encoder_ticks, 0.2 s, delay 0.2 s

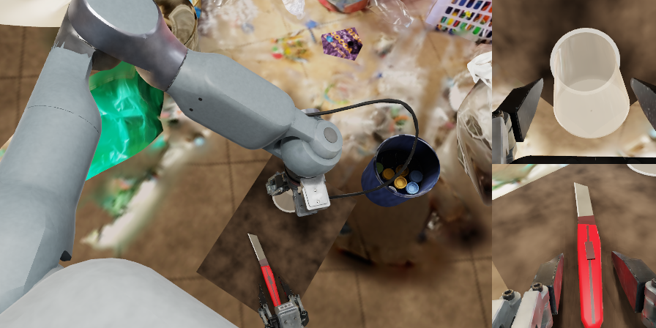R joints -81 37 -30 109 15 2 12, 182 -26 151, 50 65 -57, 80 -61 0, 45. L joints -17 -65 85 -96 -1 29 59, 380 42 201, 0 0 -100, -71 71 0, 78. Camera 122 0 1187, 24 16 -96, 54 -84 0
1126,2471,1706,3293,2223,2075,2185,45,1859,1304,3015,955,2040,2379,2718,78

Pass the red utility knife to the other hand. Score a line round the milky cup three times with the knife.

1127,2471,1706,3293,2223,2075,2184,45,1873,1299,3021,969,2045,2376,2708,77
